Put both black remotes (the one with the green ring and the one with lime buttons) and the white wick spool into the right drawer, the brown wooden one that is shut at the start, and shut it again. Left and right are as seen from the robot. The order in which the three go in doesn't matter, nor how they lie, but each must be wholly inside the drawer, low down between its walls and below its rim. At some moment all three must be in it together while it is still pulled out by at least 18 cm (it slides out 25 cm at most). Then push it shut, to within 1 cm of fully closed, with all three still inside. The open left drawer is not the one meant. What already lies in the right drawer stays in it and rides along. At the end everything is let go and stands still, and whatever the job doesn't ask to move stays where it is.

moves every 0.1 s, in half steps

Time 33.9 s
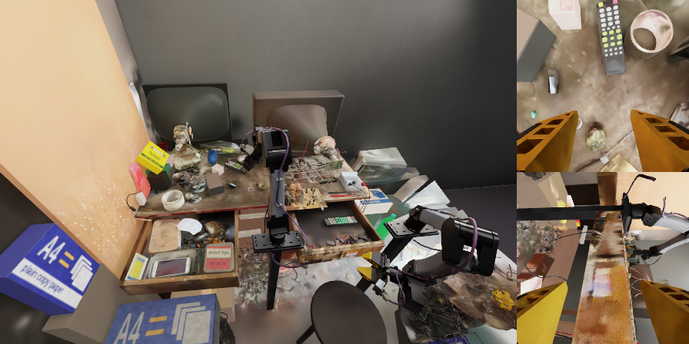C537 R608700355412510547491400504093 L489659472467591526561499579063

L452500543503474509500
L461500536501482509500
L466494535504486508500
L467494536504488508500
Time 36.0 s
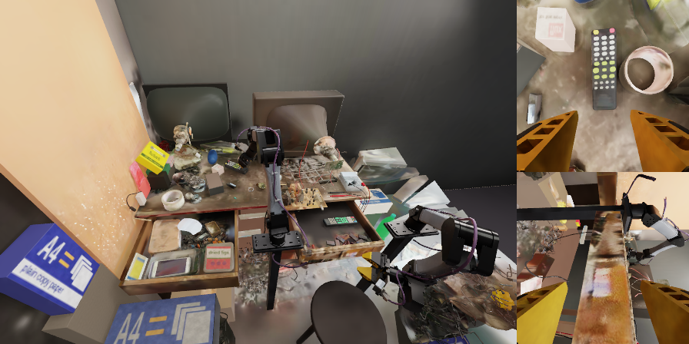C537 R608700355412510547491400504093 L480664486461589525553500585063

L501504496
hold
hold
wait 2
L495520509
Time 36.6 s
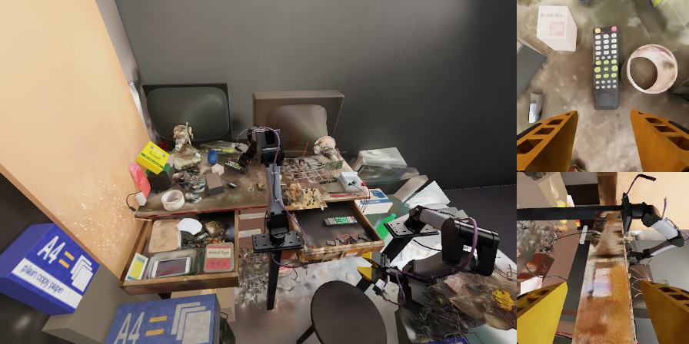C537 R608700355412510547491400504093 L480664485461589524553501585063

L488542517500498500500
L486560518
L484564524
L485548527510500501500
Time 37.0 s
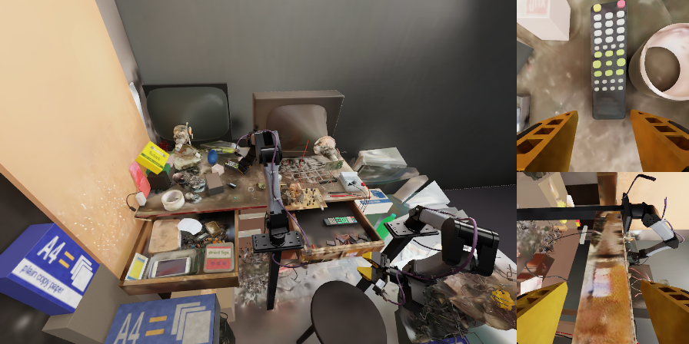C537 R608700355412510547491400504093 L479674486461590519552504585063

L488542524512500502500
L493536517510500501500
L496536511506502500500
L498528508
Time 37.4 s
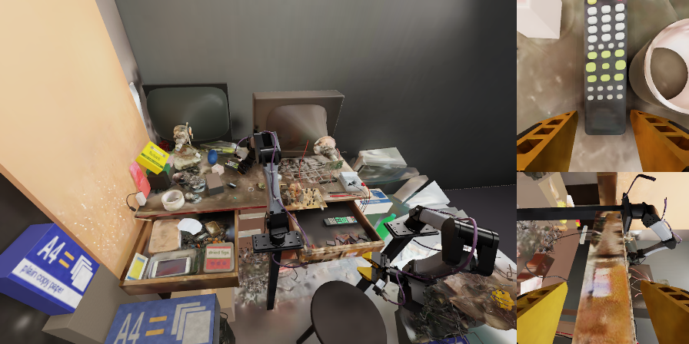C537 R608700355412510547491400504093 L478678488461590521552503585063

L498518506
L498512506
L499512504
L499512504
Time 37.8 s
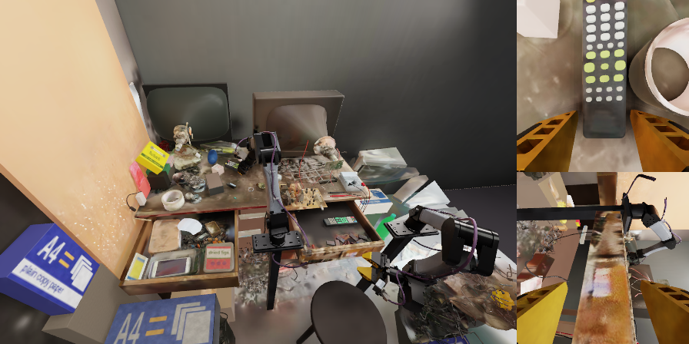C537 R608700355412510547491400504093 L478679488461589522552502585063

L499512504
L501510503
L501506503503502499493
L503504503503502499493
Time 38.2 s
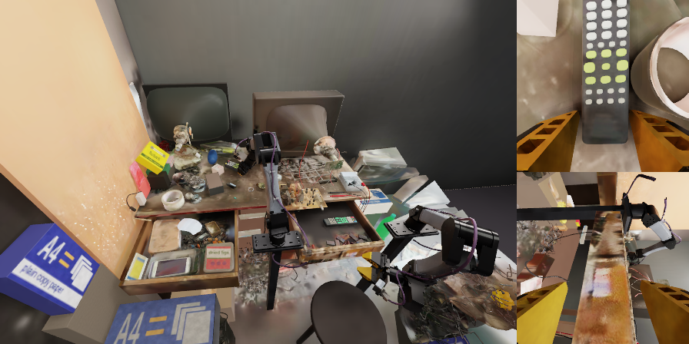C537 R608700355412510547491400504093 L477680488460589523552501586058

L503502503
hold
hold
L503500499
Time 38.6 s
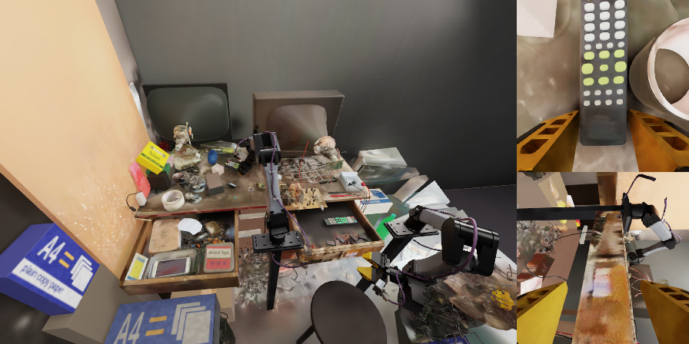C537 R608700355412510547491400504093 L477680489460589524552500585056

L503500497498500499477
L503500497498500499477
L503500497498500499488
L501500496498500499488
L501500496498500499488
L502478494
L504456493
L508430482
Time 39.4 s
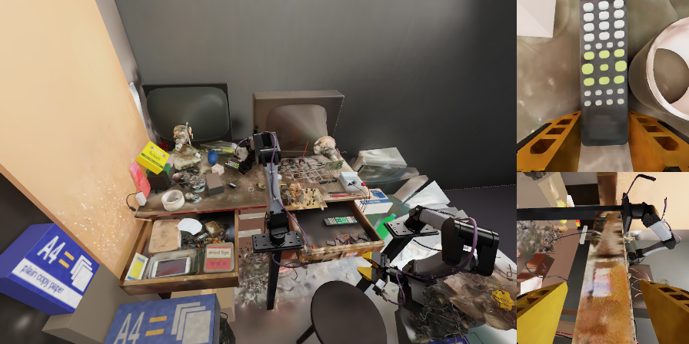C537 R608700355412510547491400504093 L477680489461589524552500585047

L514404469
L523380449
L529364436506500502490
L530360428509498505490
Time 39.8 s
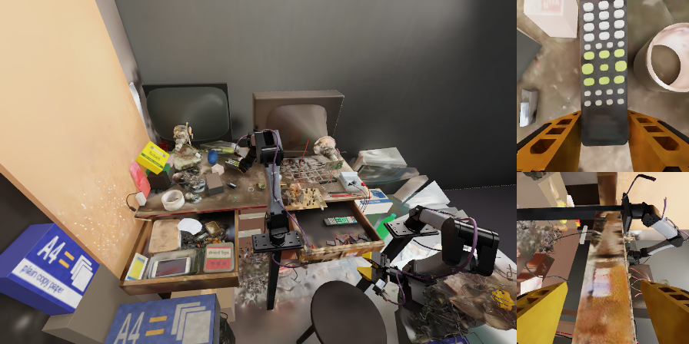C537 R608700355412510547491400504093 L480669480462590521552502585047

L535368423507498504490
L527406448505498504490
L518440470505496504490
L507464485503496503490
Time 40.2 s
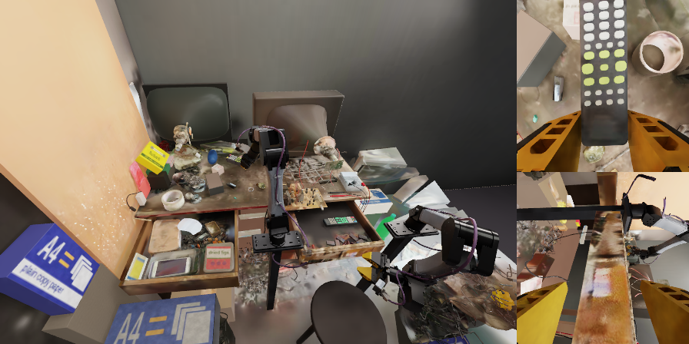C537 R608700355412510547491400504093 L483658473462590522554502584047

L504472489503496503490
L502468494505496504490
L503468497507496504490
L503468499507496504490
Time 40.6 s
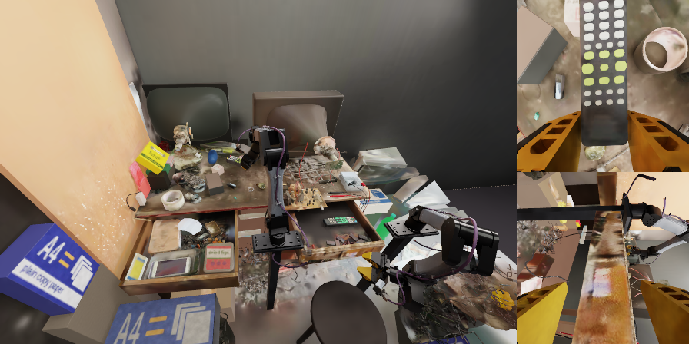C537 R608700355412510547491400504093 L484658473463590521553502585047

L500470500507496504490
L496478499505498504490
L494488500
L495496503
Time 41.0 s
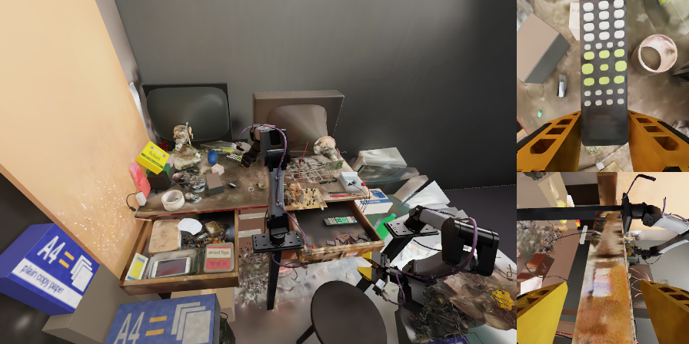C537 R608700355412510547491400504093 L484655472461589523552501585047

L496500501
hold
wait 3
L514500477500512500490
L531500451500526500490
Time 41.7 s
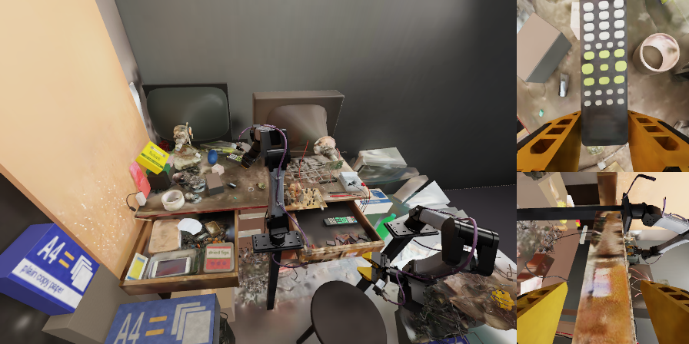C537 R608700355412510547491400504093 L485656469461590522553502585047

L537498443502532501490
L547488452506540500490
L553490465511546497490
L554500469508544496490
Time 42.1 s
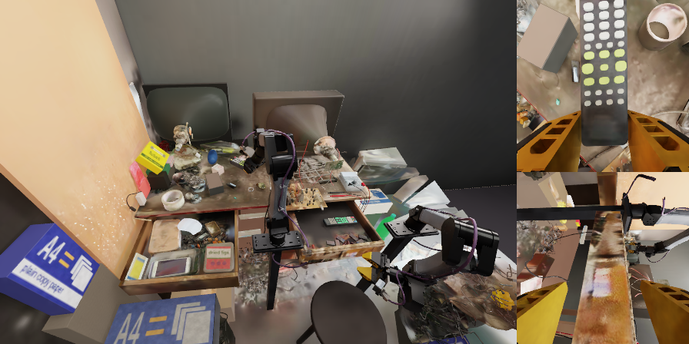C537 R608700355412510547491400504093 L490654456464589526565504576047

L556502463506546496490
L558500462508548496490
L556502463506546494490
L558500462506548494490
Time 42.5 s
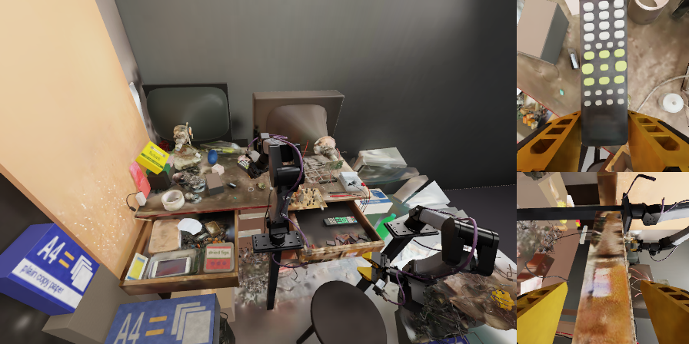C537 R608700355412510547491400504093 L496653446469589533578504563047

L559500460506550494490
L559506460504548495490
L561504455504548495490
L565506449502550494490
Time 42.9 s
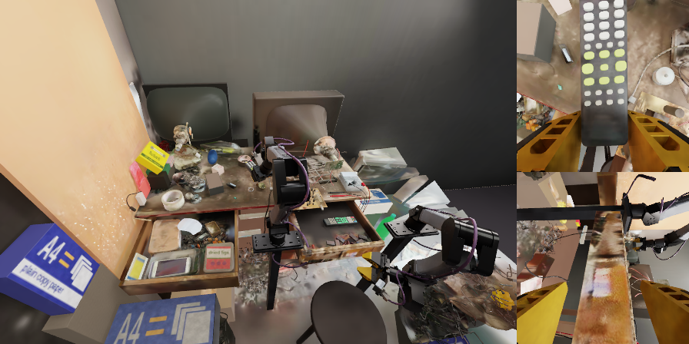C537 R608700355412510547491400504093 L503652437476588541588502547047

L561512448498548493490
L563512441496550492490
L567514437494552494490
L563516443492548493490
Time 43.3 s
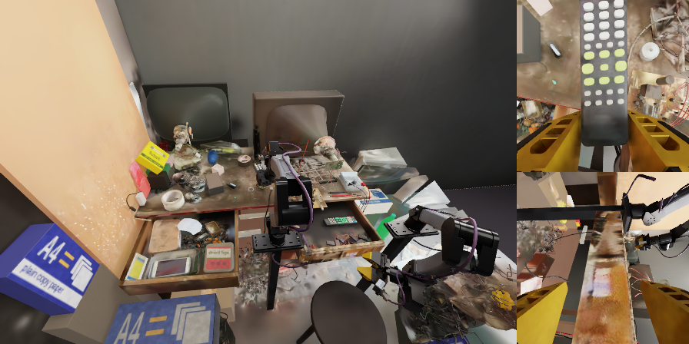C537 R608700355412510547491400504093 L510651428484587547596502528047

L566516439492550493490
L569518436492552493490
L562518444492546493490
L565516443492548493490
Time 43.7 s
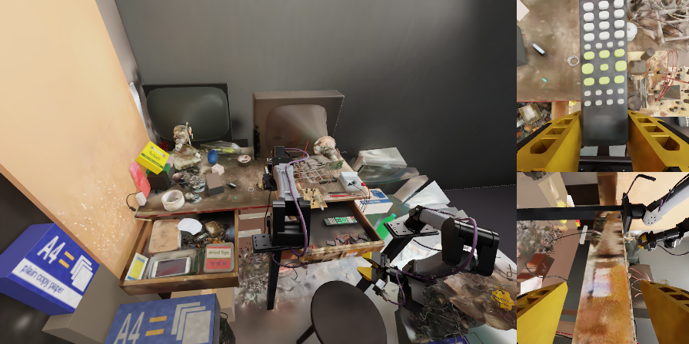C537 R608700355412510547491400504093 L517650419493587549600503509047

L570518441490552492490
L558520451490544492490
L560518450490546492490
L565518449491550495490
